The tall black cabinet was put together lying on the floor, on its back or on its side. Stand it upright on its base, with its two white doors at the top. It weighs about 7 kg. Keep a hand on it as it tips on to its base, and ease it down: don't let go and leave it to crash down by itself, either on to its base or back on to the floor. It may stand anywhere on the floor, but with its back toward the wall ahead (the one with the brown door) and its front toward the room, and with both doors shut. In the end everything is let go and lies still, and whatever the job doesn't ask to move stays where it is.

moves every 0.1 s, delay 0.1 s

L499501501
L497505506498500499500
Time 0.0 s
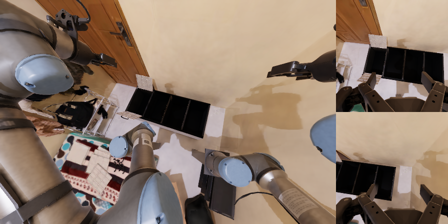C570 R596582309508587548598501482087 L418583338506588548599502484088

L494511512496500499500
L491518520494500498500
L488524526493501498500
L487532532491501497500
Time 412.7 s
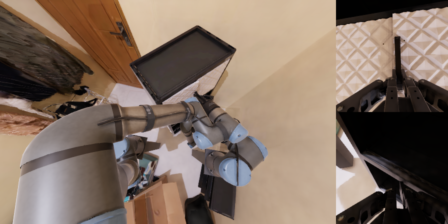C570 R511824302436573524537503593011 L528634322464543582408500460012

hold
hold
hold
hold
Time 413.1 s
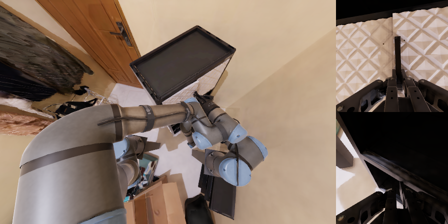C570 R511824302436573524537503593011 L528634322464543582408500460012

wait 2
R498500502500501500500 L499499501
R497500502 L498499501499501499490
R495500502500502500500 L497500501
R494499502500502500500 L496500500499502499490
R492500502500504500500 L495501500498502499490
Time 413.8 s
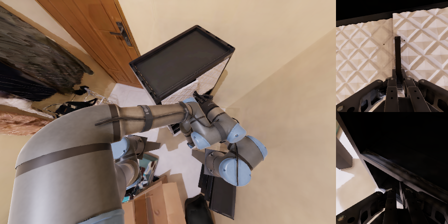C570 R510824303436573525539503592011 L527633322465544583408500461012

R491500503500504500500 L493501500498503499490
R490500503501504500500 L493502500497502499490
R490500503500504500500 L493502500498503499490
R490500503501504500500 L493502501497502499490
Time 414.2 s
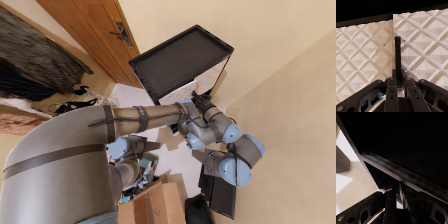C570 R507824304438573528544503590011 L525633323468547583407500464012

R490501503500504500500 L493502501497503499490
R490500503501504500500 L493502501497503499490
R491501503500504500500 L493502500498503499490
R491500503500504500500 L493502501498503499490
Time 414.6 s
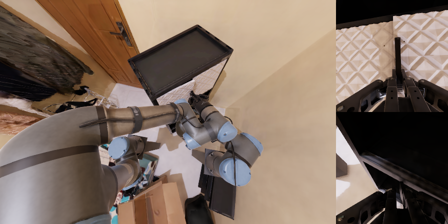C570 R503824305439573532548502588011 L522634323472549582406501467012

R491501503500504500500 L492502501497502499490
R490501504500505499500 L492502501497503500490
R490500504500505500500 L492503500497503500490
R491500504500504500500 L493503500498503500490
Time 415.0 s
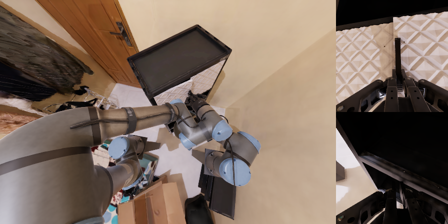C570 R499825306441573535553502585011 L519634324475551582405500470012

R490500504500504500500 L493503501497503499490
R490500505501504500500 L493503501497503499490
R490500505500505500500 L493503501497503499490
R490500505500504500500 L494503501497503499490
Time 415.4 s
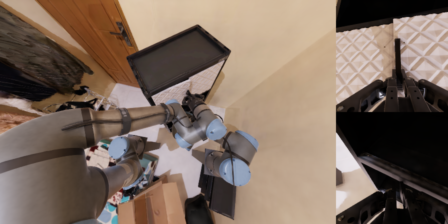C570 R497825307443573538557502582011 L517634324478554581404501473012

R490500504500504500500 L493502501497503500490
R490500504501504500500 L493502501497503500490
R490500505500504500500 L493502501498503500490
R491500505500504500500 L494502501498503499490
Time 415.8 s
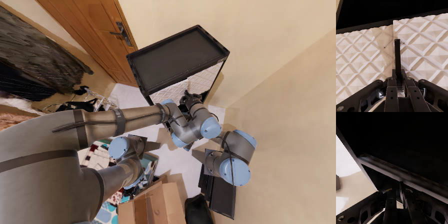C570 R493825309445573541561502579011 L514634325481556581403500476012

R490500505500504500500 L493502501497503499490
R490500505501505500500 L493503501497503499490
R490500505500505500500 L493503501497503499490
R490500505500504500500 L494503501497503500490
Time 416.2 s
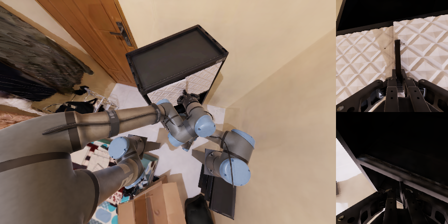C570 R489825310448573544566502575011 L511634325484558580402501480012

R490500505500504500500 L494503501497503500490
R490500506500504500500 L494503502497503500490
R490500506500505500500 L494502502497503499490
R490500506500504500500 L494502502497503499490
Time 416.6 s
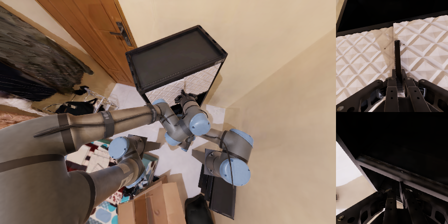C570 R486825312450573546569502572011 L509635326487561578401500483013

R491500505501504500500 L494502501498503499490
R494500504 L496502501
R494500503500503500500 L497502500498502500490
R494500503500503500500 L497502501498502500490
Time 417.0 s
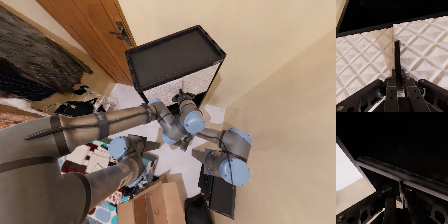C570 R484825313452573549572502569011 L506635327489562577401501486013

R494500504500503500500 L496502501498502500490
R495500504500502500500 L497502501498502500490
R495500504500502500500 L497502500
R495500504500503500500 L497502500498502500490
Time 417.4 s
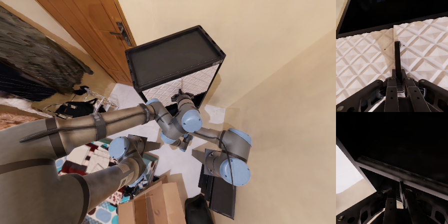C570 R481825314453573550574502567011 L505635327491564576401500488013

R495500503 L498502500
R496500503500502499500 L498501501498502499490
R496500503 L499502501
R496499503500502500500 L499501501
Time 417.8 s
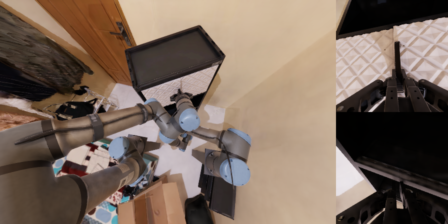C570 R480825315455573551576501565011 L503635328492565575401500490013

R497499502 L499501500
R497499502 L499501500499502500490
R497500502500501500500
R498500502
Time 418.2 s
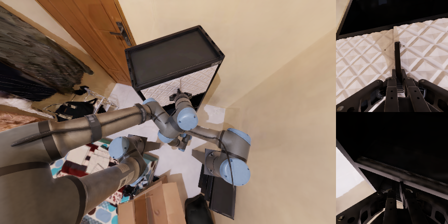C570 R479825316455573552577502564011 L503635328493566575400500491013

R498500502 L500502500
R498500502501501500500
R497500502501502500500 L499502500499501499490
R498500502
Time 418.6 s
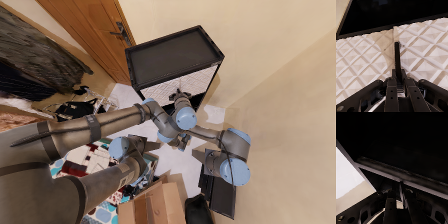C570 R478825316456573553578501563011 L502636328494566575400500491013

R499501501 L499500500
R498500502500501500500 L498500501499501500490
R498500502 L497500501
R498500502 L498500501
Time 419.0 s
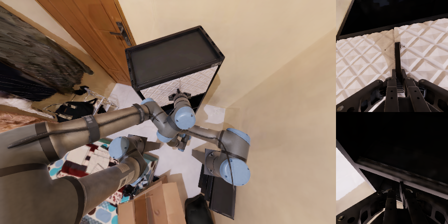C570 R478825317457573553579502562011 L502635328495567574400501493013

R499500501 L498501500
R499500501500501500500
hold
hold
